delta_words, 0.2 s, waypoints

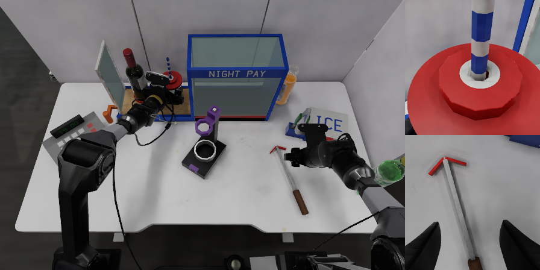R 299 736 306, 0 94 34, 100 1 -2, 52. L -122 748 593, 30 46 84, 94 0 -34, 67. Camera 855, -1 88 47, 100 1 0

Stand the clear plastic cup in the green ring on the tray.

R right 0 close 1 L up 2 away 2 tipaway 1 close 2
